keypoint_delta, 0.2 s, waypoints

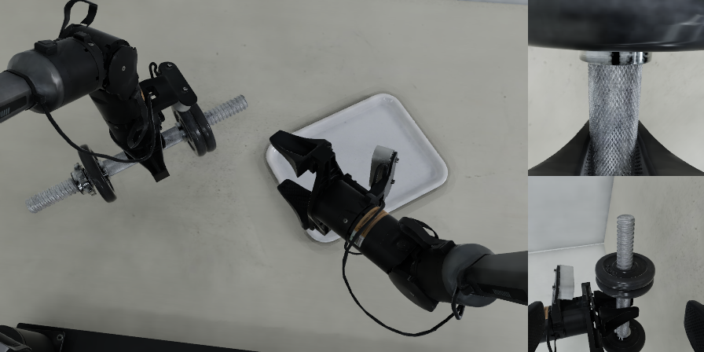R 30 562 256, -68 25 69, 12 97 -23, 100. L -175 623 306, 1 100 -2, 52 -2 -86, 23. Camera 708, 0 92 39, 100 0 0

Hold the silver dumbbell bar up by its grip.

R505512493498519502509514489 L503476506502500543519497500
